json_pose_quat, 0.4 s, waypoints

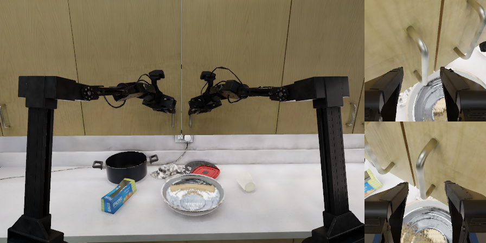R 560 -47 447, 72 48 -50, 56 -83 0, 37. L 557 60 453, 73 -47 -48, -55 -84 -2, 37. Camera -315 17 628, 97 -1 -25, -1 -100 0
{"right": {"position": [0.560, -0.047, 0.447], "rotation": [0.147, -0.828, -0.250, -0.479], "gripper": 0.037}, "left": {"position": [0.557, 0.060, 0.453], "rotation": [0.139, 0.824, -0.251, 0.488], "gripper": 0.037}}

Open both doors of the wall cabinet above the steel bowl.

{"right": {"position": [0.573, -0.030, 0.428], "rotation": [0.145, -0.831, -0.254, -0.474], "gripper": 0.000}, "left": {"position": [0.569, 0.048, 0.433], "rotation": [0.139, 0.829, -0.251, 0.479], "gripper": 0.000}}
